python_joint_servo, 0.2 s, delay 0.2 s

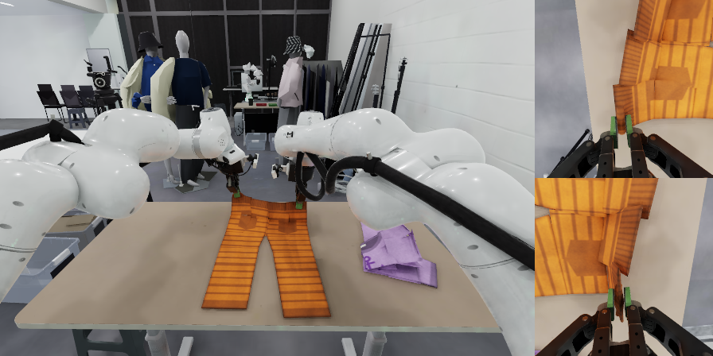R joints 41 47 -33 -67 30 108 -81, 711 -135 73, 0 8 -100, 100 0 0, 13. L joints -28 47 12 -62 -16 121 77, 766 106 94, 17 -17 -97, -98 0 -17, 11. Camera -158 -32 563, 92 2 -40, 1 -100 -1
right.servo_j([0.714, 0.823, -0.575, -1.167, 0.518, 1.889, -1.420])
right.gripper.move(0.013)
left.servo_j([-0.483, 0.818, 0.215, -1.088, -0.277, 2.119, 1.346])
left.gripper.move(0.011)

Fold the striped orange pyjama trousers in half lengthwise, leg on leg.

right.servo_j([0.716, 0.819, -0.575, -1.169, 0.517, 1.889, -1.415])
right.gripper.move(0.000)
left.servo_j([-0.487, 0.817, 0.217, -1.084, -0.269, 2.116, 1.339])
left.gripper.move(0.000)
